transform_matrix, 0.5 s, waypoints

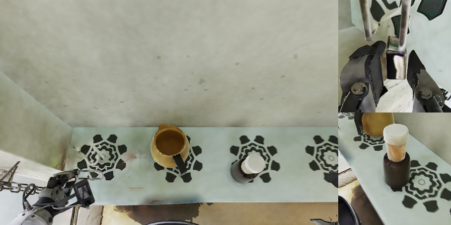R 225 -339 196, 57 81 -11, 82 -57 0, 120. L 281 331 54, 73 -10 -68, -68 -17 -71, 20. Camera 188 16 762, 41 1 -91, 0 -100 -1
right matrix: 0.063 0.820 0.569 0.225 0.092 -0.572 0.815 -0.339 0.994 0.001 -0.112 0.196; gripper: 0.120
left matrix: 0.042 -0.685 0.727 0.281 -0.981 -0.168 -0.101 0.331 0.191 -0.709 -0.679 0.054; gripper: 0.020

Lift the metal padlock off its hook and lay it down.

right gripper: 0.121
left matrix: -0.091 -0.787 0.610 0.342 -0.996 0.071 -0.057 0.304 0.002 -0.612 -0.791 0.036; gripper: 0.000
